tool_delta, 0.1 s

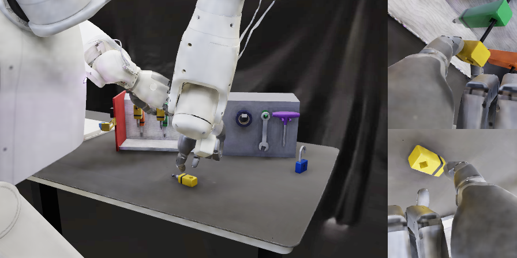R -12 349 828, -25 96 10, -62 -9 -78, 36, tips -45 -77 198, -42 -119 196, -23 -77 97, -3 -80 91, 15 -86 82. L -100 271 1051, 9 62 78, 100 -2 -10, 22, tips -41 83 196, -41 113 196, -20 77 100, 0 78 93, 19 82 85. Camera 397, 0 29 96, 100 0 0

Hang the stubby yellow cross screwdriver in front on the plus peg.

R500500500500500500502t500499500i500500500m500500500l500500500 L503500504500500500478
